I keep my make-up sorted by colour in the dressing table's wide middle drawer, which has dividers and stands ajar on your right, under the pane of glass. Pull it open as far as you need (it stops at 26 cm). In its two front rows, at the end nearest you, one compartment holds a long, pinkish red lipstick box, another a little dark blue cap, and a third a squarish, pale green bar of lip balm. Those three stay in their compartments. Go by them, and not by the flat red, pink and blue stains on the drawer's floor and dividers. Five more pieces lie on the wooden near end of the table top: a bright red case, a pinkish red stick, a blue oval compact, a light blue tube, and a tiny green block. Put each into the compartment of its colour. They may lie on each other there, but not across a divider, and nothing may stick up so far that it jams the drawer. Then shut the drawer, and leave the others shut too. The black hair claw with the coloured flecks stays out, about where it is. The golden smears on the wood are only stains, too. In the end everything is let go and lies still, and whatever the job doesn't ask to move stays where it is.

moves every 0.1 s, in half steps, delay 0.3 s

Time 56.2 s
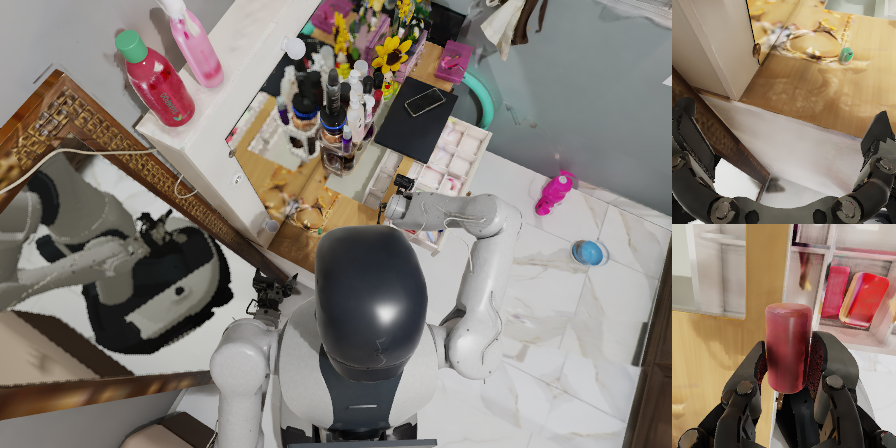C573 R552819363503592539592512464034e589697311 L446808303512525596599501488121e439744180

R551552495501514504490
R535556490500512503490e523548494
R523562492500510503490e511556497
R506570497501508504490
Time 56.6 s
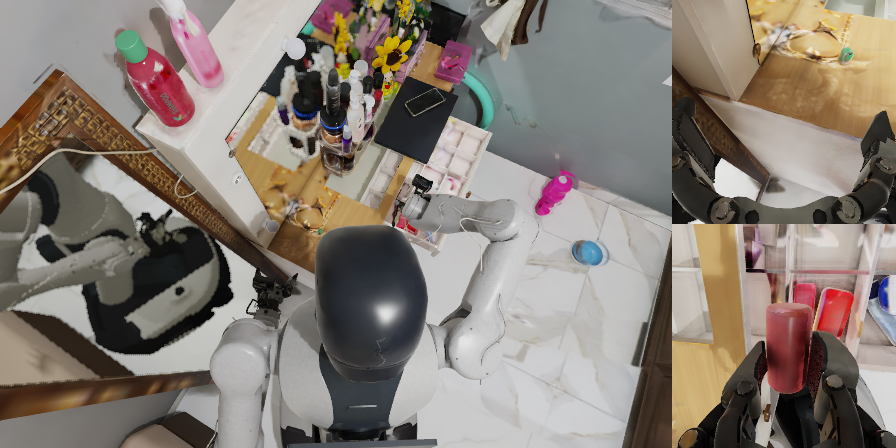C573 R565823364503591541588516456034e597700308 L446808303512525596599501488121e439744180

R501558496
R497550494
R496550501
R494548500
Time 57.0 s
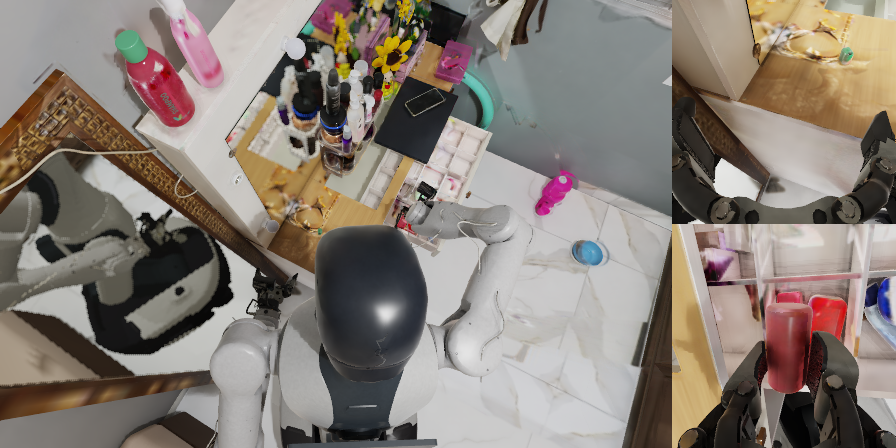C573 R569835363504591541585519450034e599710308 L446808303512525596599501488121e439744180

R493538501
R493520501500500500514e497524497
R494508500500500500507e504514496
R499502499499500501506
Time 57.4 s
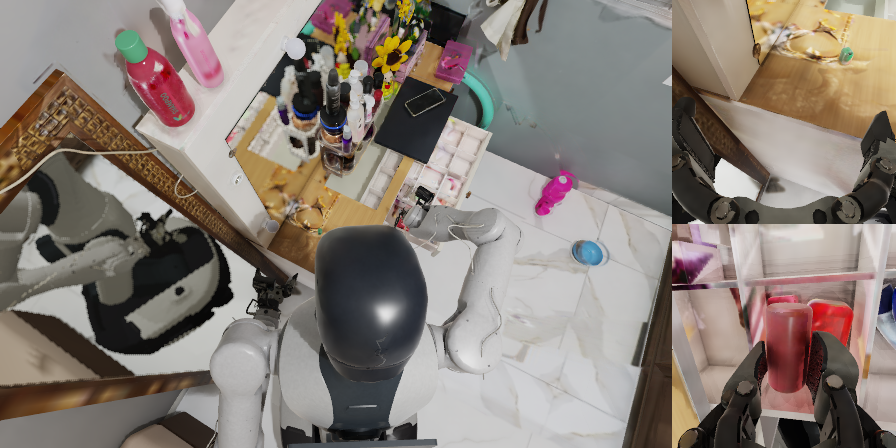C573 R569844363504591541585519450034e596717309 L446808303512525596599501488121e439744180

hold
hold
hold
R500482500
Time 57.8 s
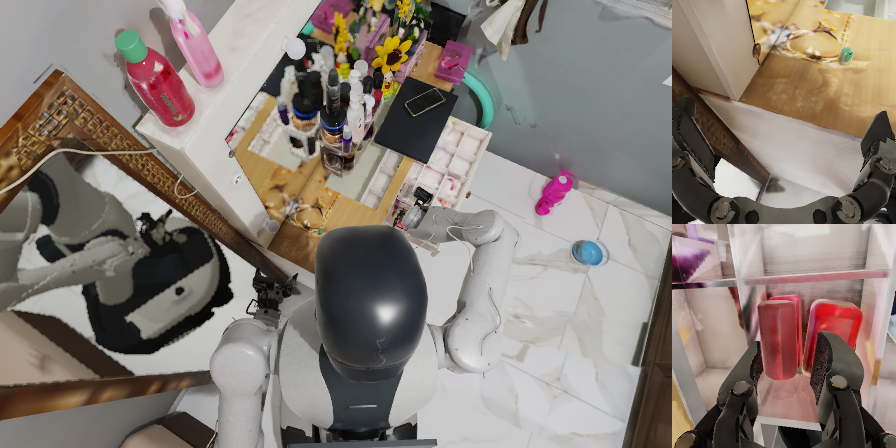C573 R568845363504591541585518450041e596719309 L446808303512525596599501488121e439744180

R500464500
R501438501506500497500
R501422501509502494500
R500408500509500494500
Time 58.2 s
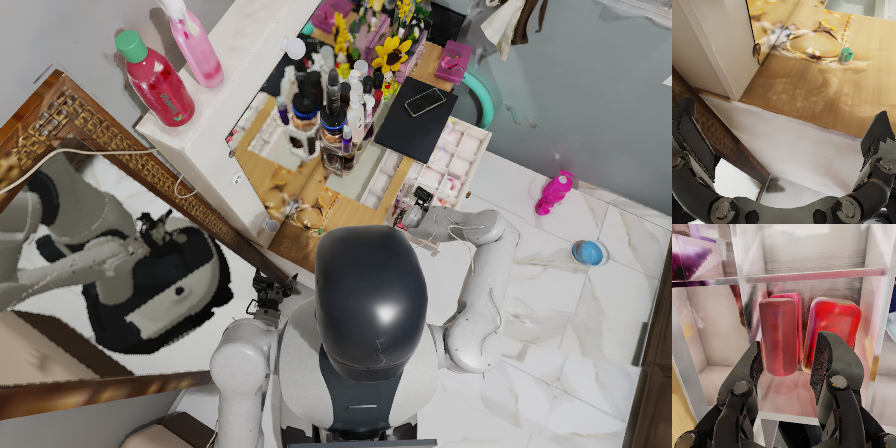C573 R568843363504591540585518450041e597717308 L446808303512525596599501488121e439744180

R500398503511500494500e547448476
R500436503508500497500e535474479
R496478501
hold
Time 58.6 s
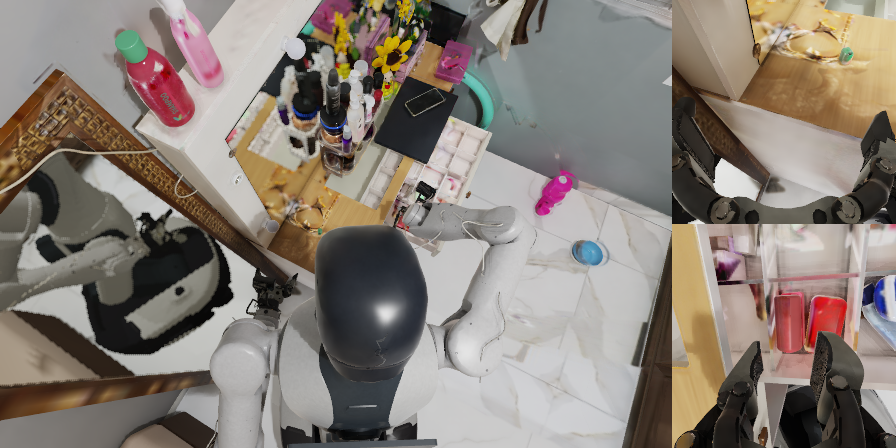C573 R569827363508589546586517451041e601708307 L446808303512525596599501488121e439744180

hold
hold
R472498491499494499504
R442496484497488497500
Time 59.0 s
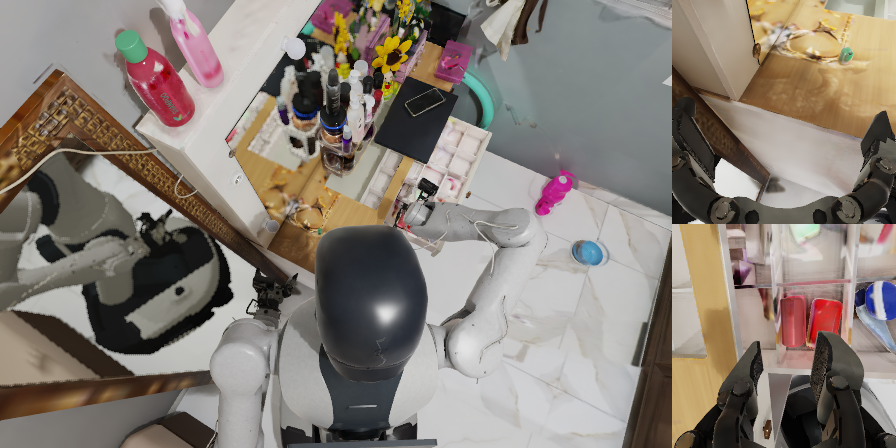C573 R568822363508587548585518451041e605705305 L446808303512525596599501488121e439744180

R435496486496486499500
R435496486496486499500
R431498481497486497500
R421496480497484497500e467514515
R446500486496490499500e480512508
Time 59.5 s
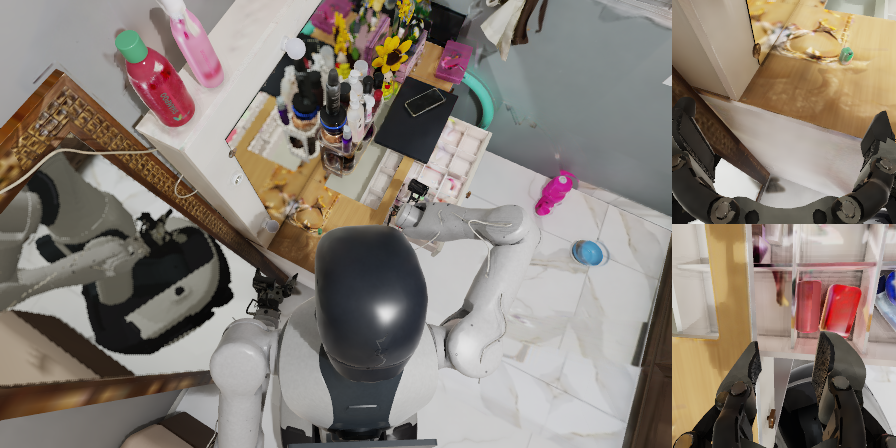C573 R559821361506588547589516457044e601705307 L446808303512525596599501488121e439744180

R448500487497490500500
R439500484497488497500
R422498481497484497500
R448498487499490499500
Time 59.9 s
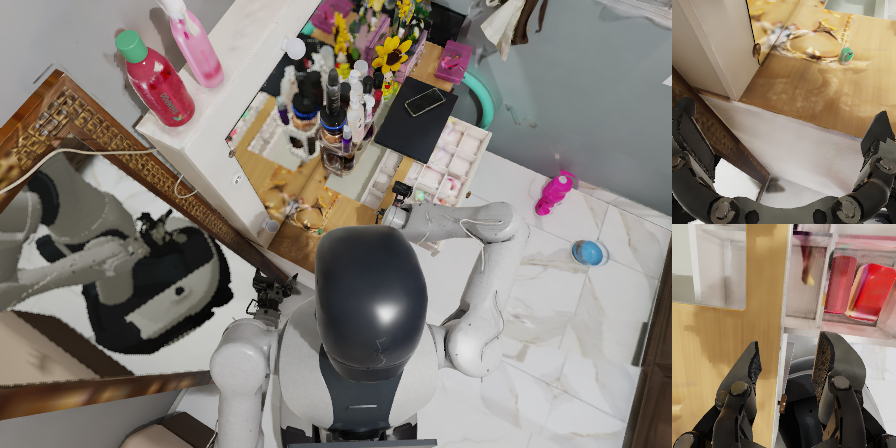C573 R548820358504589545592514464045e595706310 L446808303512525596599501488121e439744180

R449500488499490499500
R439500484497488497500
R421498480496484499500
R448500487496488499500e450490510
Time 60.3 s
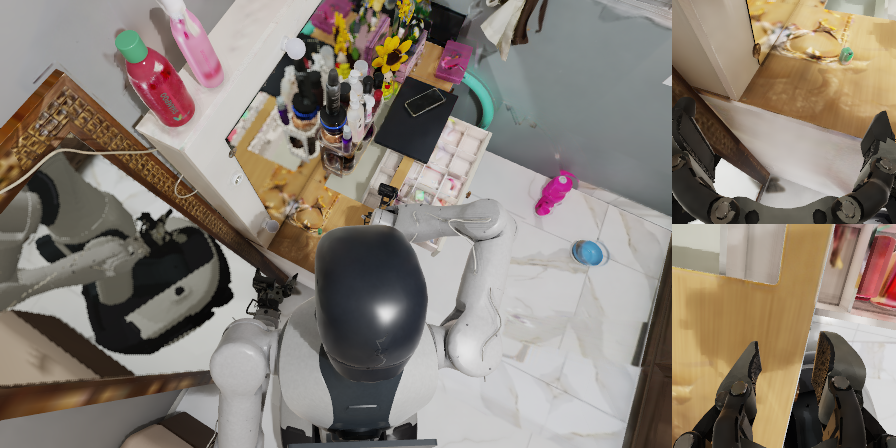C573 R537820356502590544595512471045e589707312 L446808303512525596599501488121e439744180

R449500488497490497500e446488508
R441500488500486494500
R424500480499484496500
R448500484499490499500
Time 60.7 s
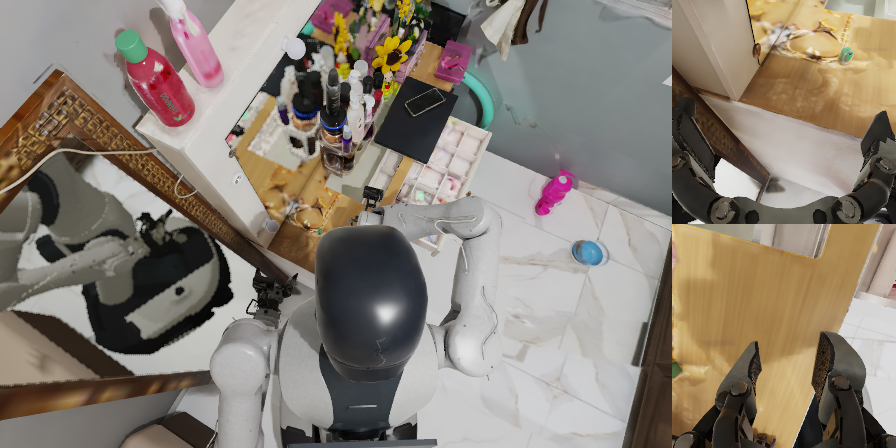C573 R525820353499591542597511478045e581707314 L446808303512525596599501488121e439744180

R449500486499490499500
R439502484497486497500e435490500
R421502480497484497500e419490495
R451500490499488496500
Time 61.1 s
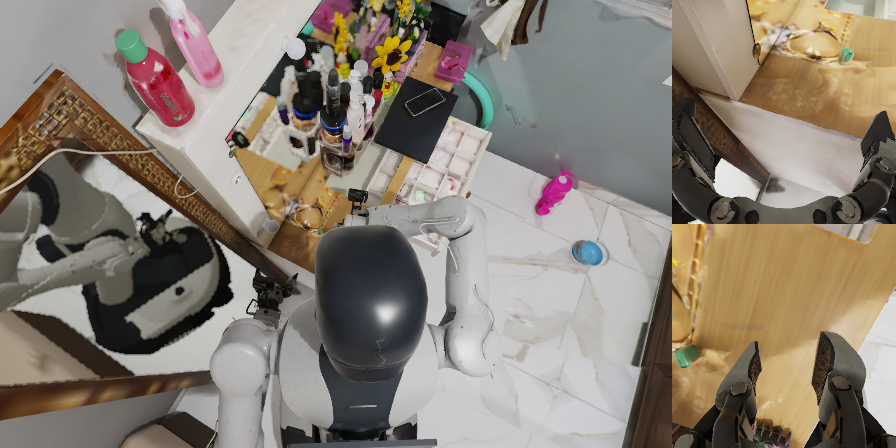C573 R514819350499591542599508487045e570707315 L446808303512525596599501488121e439744180

R452502488499490496500
R442502487499488496500
R427502480499484496500e434502487
R446502486500488497500e446496488
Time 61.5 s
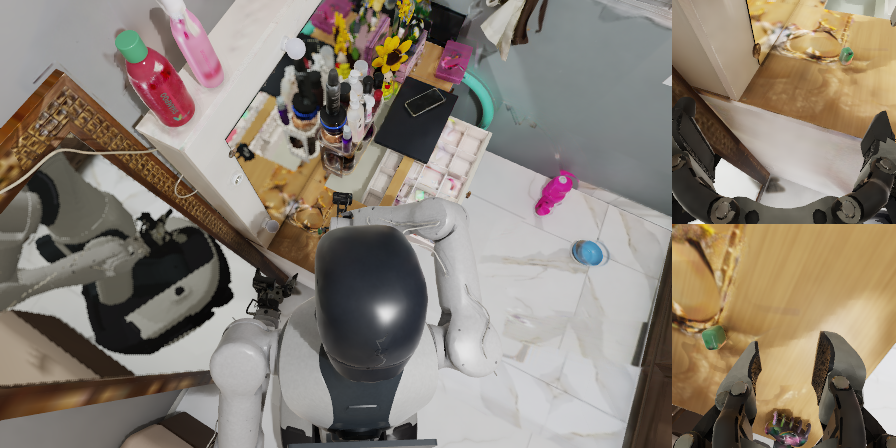C573 R502820348497592539600506495045e559706314 L446808303512525596599501488121e439744180

R459502490500492497500
R466502491500492497500
R466502491499492499500
R472502491499494499500
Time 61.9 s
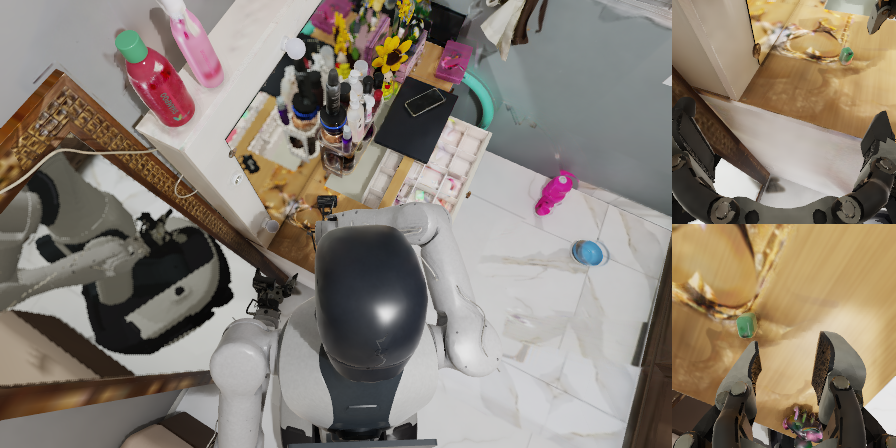C573 R491820345496592538600503503045e549706312 L446808303512525596599501488121e439744180

R477502494
R482504493500496497500
R484504493
R486502494499496499500
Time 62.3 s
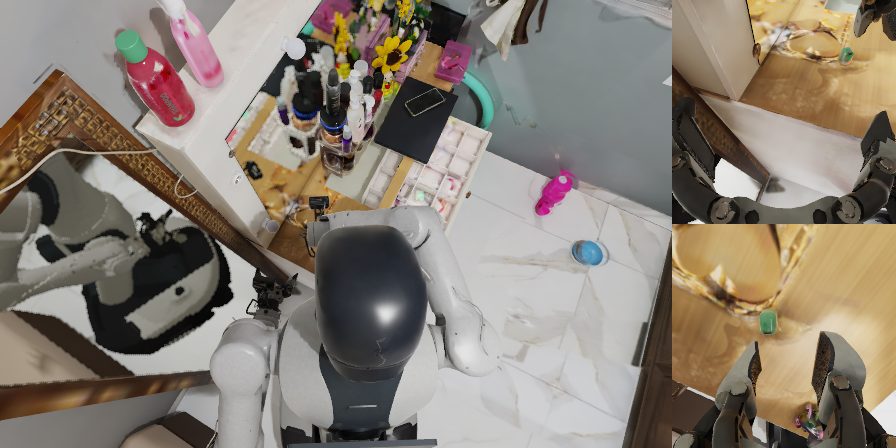C573 R485820344495593538600503507045e545707311 L446808303512525596599501488121e439744180

R487502496
R487502496501496499500
R490502496
R496502496
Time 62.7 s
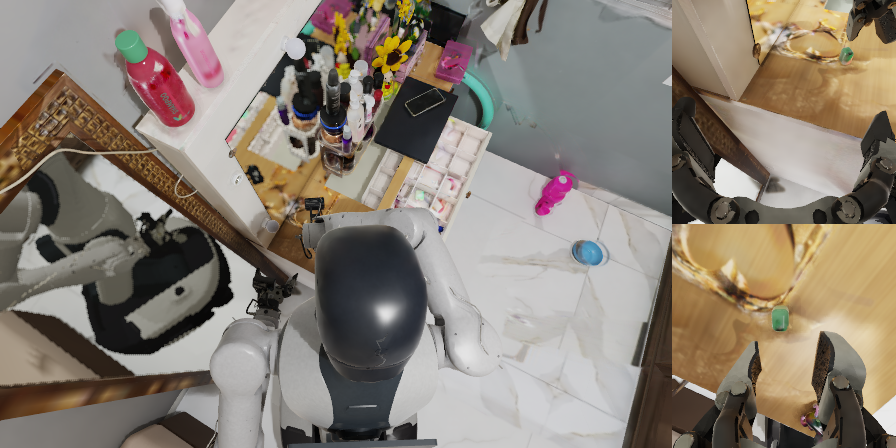C573 R482820343495593537600502509045e542707310 L446808303512525596599501488121e439744180

hold
hold
hold
R500524506500506500500
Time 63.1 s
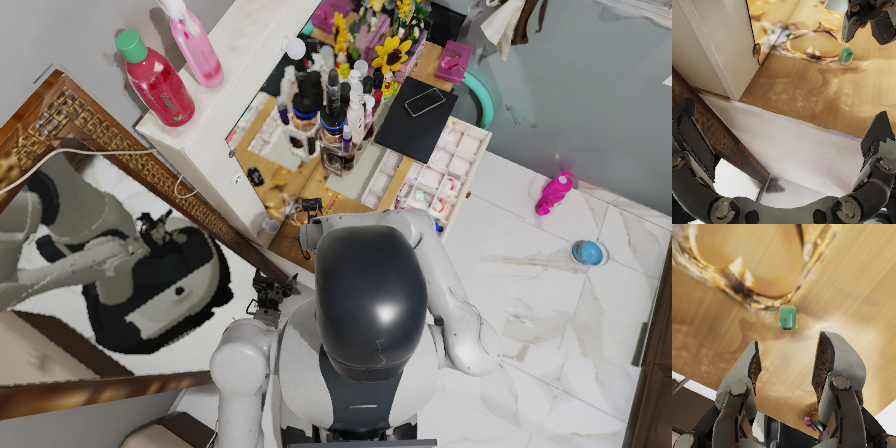C573 R480820342495593537599501510045e540709309 L446808303512525596599501488121e439744180

R499546510500512500500
R499554507499510499500
R499550504
R499538504
R500532503e503536494
R497518500499500501460e507524499
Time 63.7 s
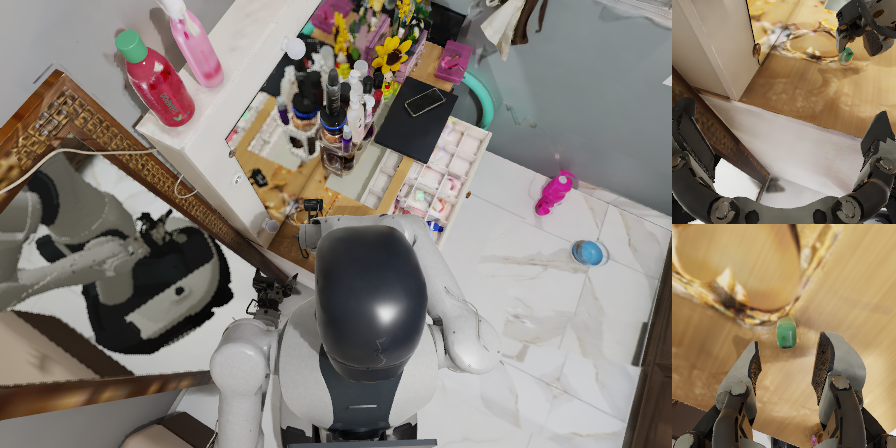C573 R480827344497593538600501505045e538714308 L446808303512525596599501488121e439744180

R500508494497502503460
R500500500499502501467
R500500500500500500483
R499500501500500500483
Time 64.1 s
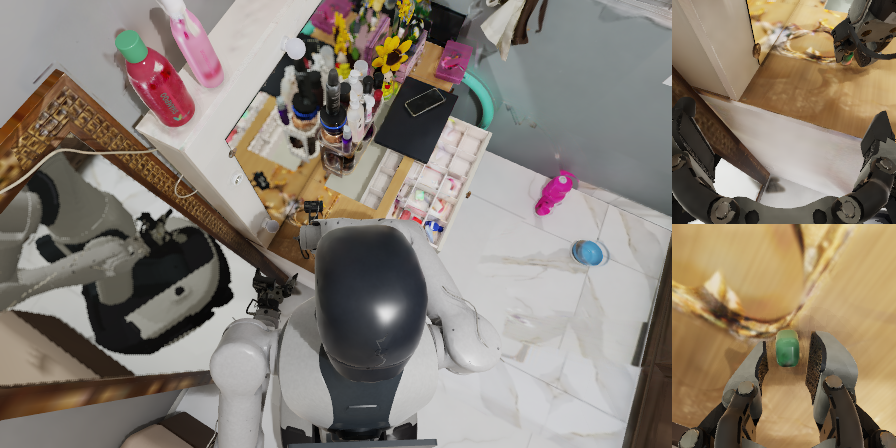C573 R480833345498593538600501505032e537721307 L446808303512525596599501488121e439744180

R499500499500500500483
R500478494
R500456489
R500436492
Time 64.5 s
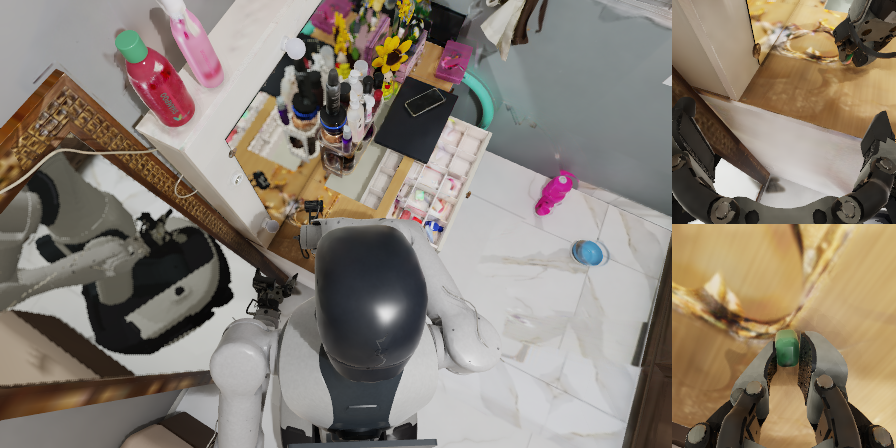C573 R480833345497593538600501505017e538720307 L446808303512525596599501488121e439744180

R500430492
R500454497
R500482503
hold
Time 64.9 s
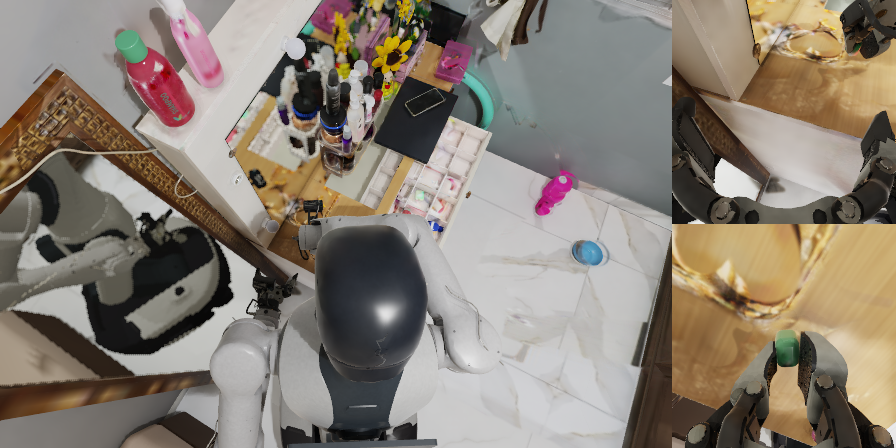C573 R480825342498593537600501505017e540715309 L446808303512525596599501488121e439744180

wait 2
R528496511500504500490
R556494520500508500490
R558492524500508500490
R559494526500508500490
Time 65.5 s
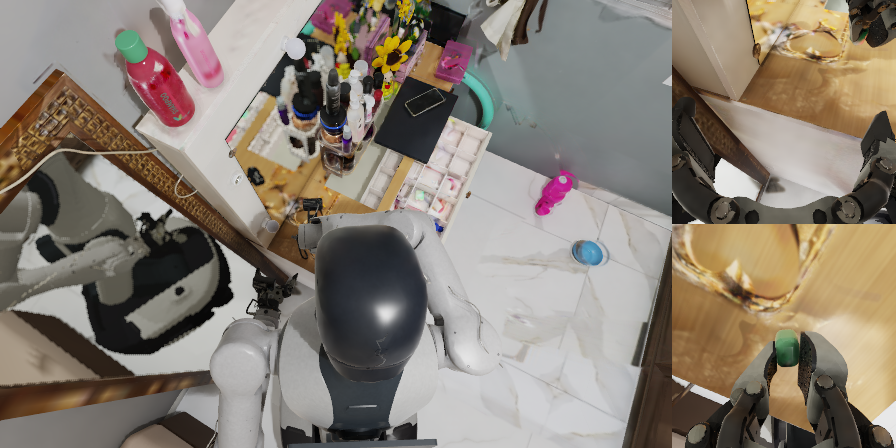C573 R481821342497593537600501504017e542711310 L446808303512525596599501488121e439744180

R565496526500508500490
R575498530501510499490e537470509
R554498523503506500490e517470503
R555496524503506500490
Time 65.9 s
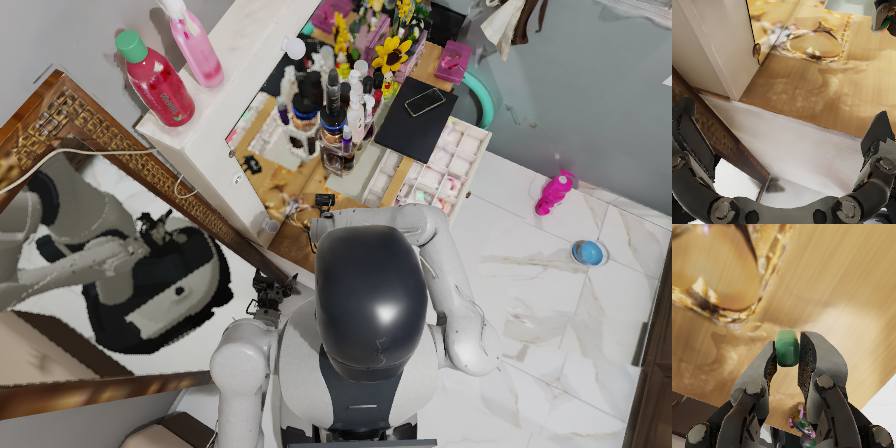C573 R492819346499593537600501499017e550708313 L446808303512525596599501488121e439744180

R564498524501506499490
R576500529501510499490
R554500520500506500490
R554500520500506500490e520482500
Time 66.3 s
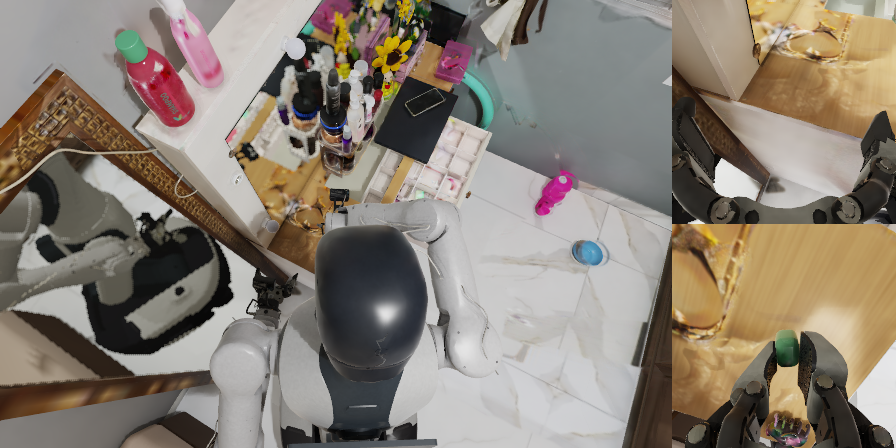C573 R504819351501592538600502494017e556703314 L446808303512525596599501488121e439744180

R561500524500508500490e525480500
R576498529501510499490
R554498520501506499490
R554500520501506499490
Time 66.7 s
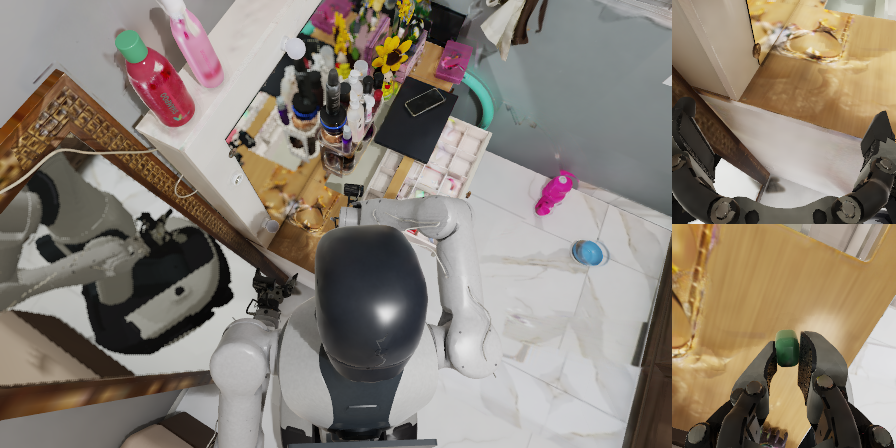C573 R513819354502592538600502490017e561701314 L446808303512525596599501488121e439744180

R562502523500508500490
R578502527500510500490
R554500520500506500490
R552500519500506500490
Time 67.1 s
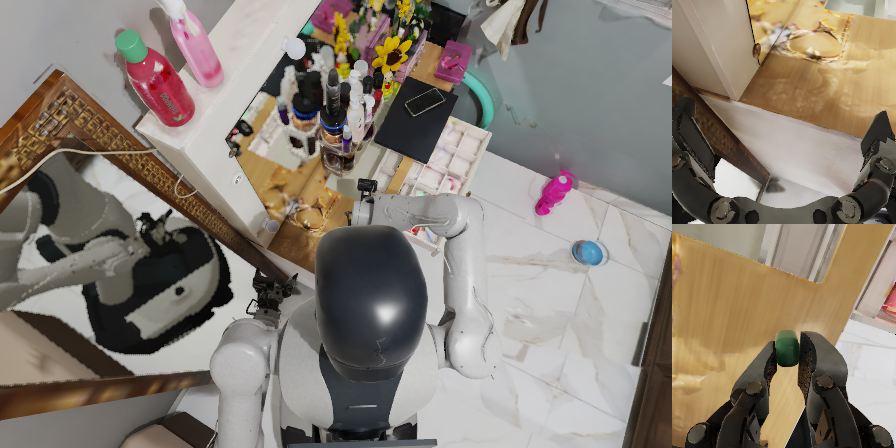C573 R525819359504592539599501486017e567698314 L446808303512525596599501488121e439744180

R561500524500508500490
R576502529501510499490
R555500521501508499490
R555502519500508500490e537508495
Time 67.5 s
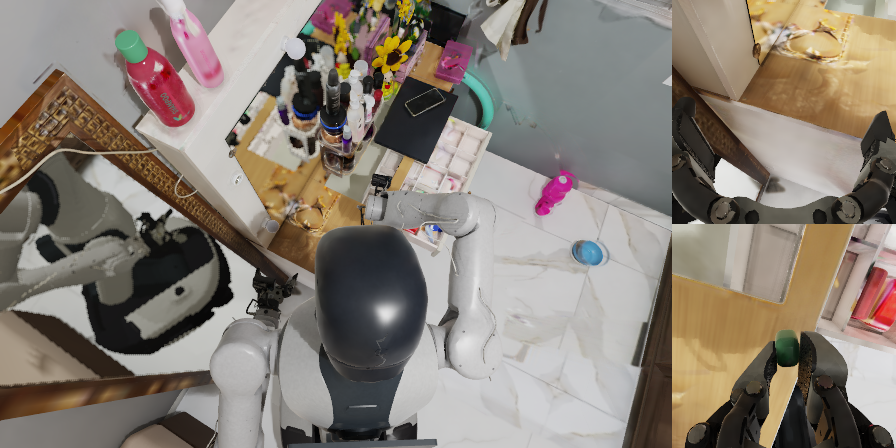C573 R538819364506592538598502480017e574697314 L446808303512525596599501488121e439744180

R561502524500508500490e542510495
R575504527500510500490
R552502519500506500490
R555502519501506499490
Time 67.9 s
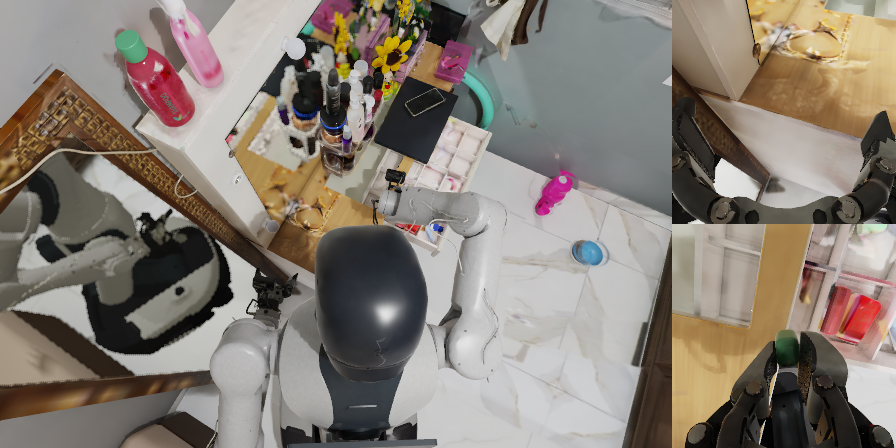C573 R548819368508592539597501476017e579697313 L446808303512525596599501488121e439744180

R562502523501508499490
R576504529501510499490
R554504520500508500490e530512493
R554504517500508500490e530516493
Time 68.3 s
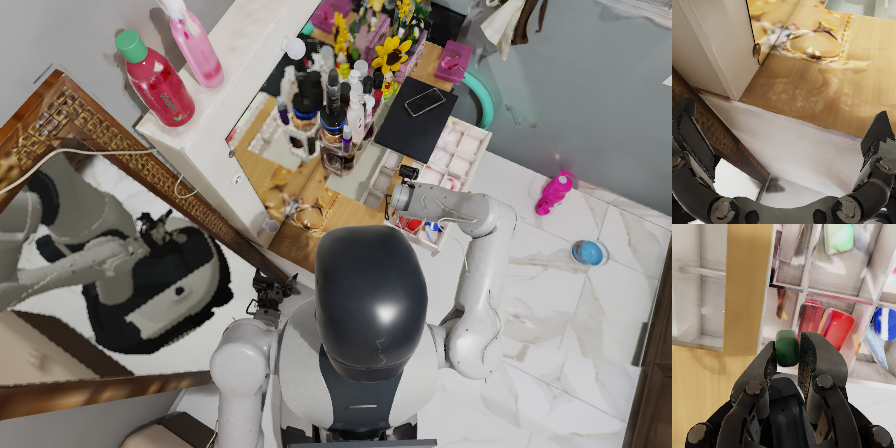C573 R561819372511592538596501470017e586698312 L446808303512525596599501488121e439744180

R559506520500508503490
R573506526500508500490
R556506517500506497490
R538530513497508500490
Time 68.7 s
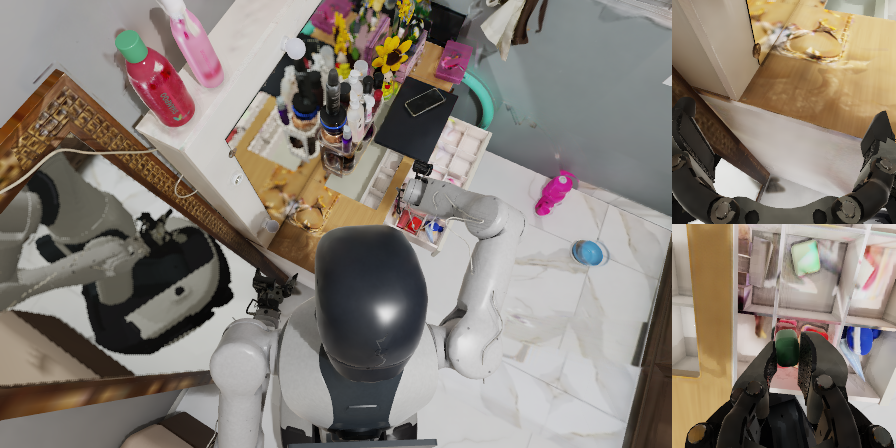C573 R571820376513592538594501466017e590700311 L446808303512525596599501488121e439744180

R530556510493510504490
R534568509492510503490e492572503
R518572504494506503490e489576500
R504578499496506501490
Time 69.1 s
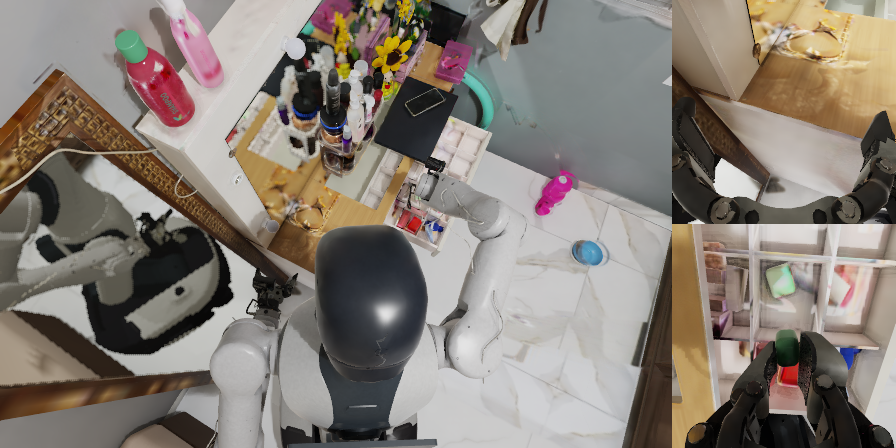C573 R582822380514592537592501461017e593703311 L446808303512525596599501488121e439744180

R497560494
R492554497
R496558501
R496558496
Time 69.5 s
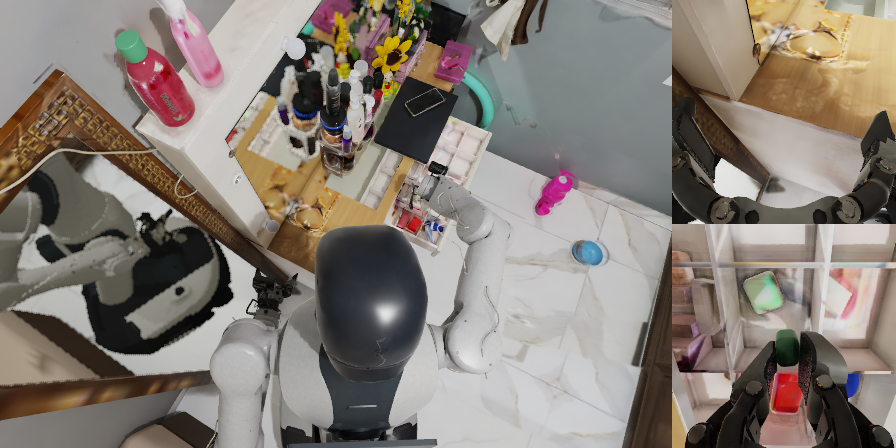C573 R587837382515594532589501455017e589718311 L446808303512525596599501488121e439744180

R494548494
R494540497
R494538497
R494524497499500501514
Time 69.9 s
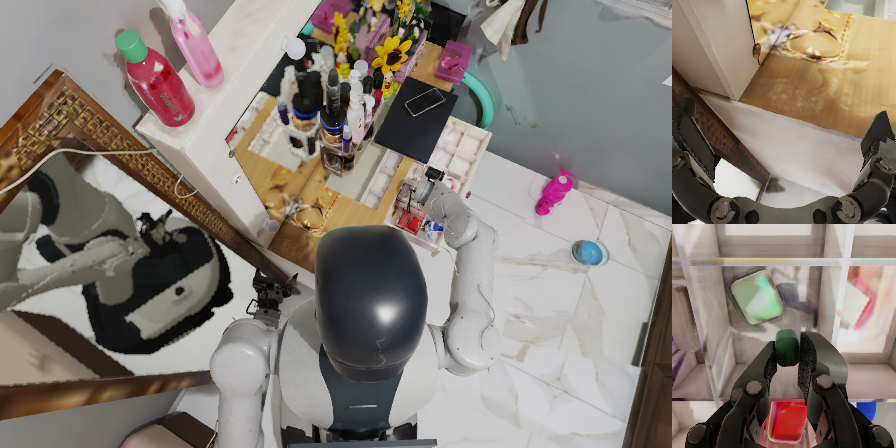C573 R587847382515594532589501455017e585729310 L446808303512525596599501488121e439744180

R497512497499500501507
R499502499500500500505
hold
hold
